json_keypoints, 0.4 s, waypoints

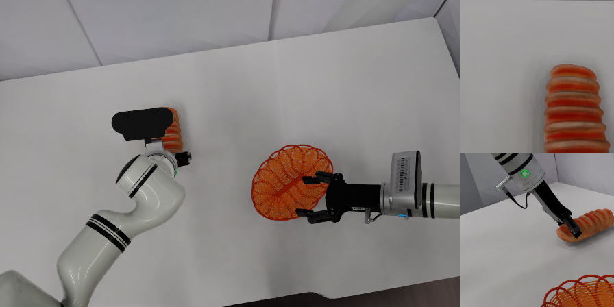R 336 -150 97, 28 86 -44, 90 -39 -20, 61. L 470 104 42, 42 -1 -91, -1 -100 1, 51. Camera 156 24 916, 33 -5 -94, -15 -99 0
{"right": {"points": [302.5, -252.4, 150.0, 299.1, -133.9, 105.4, 372.0, -165.7, 89.2]}, "left": {"points": [419.8, 105.3, 150.5, 469.9, 68.4, 41.9, 470.5, 139.6, 41.3]}}

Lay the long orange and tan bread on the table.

{"left": {"points": [292.0, 180.8, 180.6, 333.7, 139.8, 71.8, 348.5, 195.9, 71.8]}}
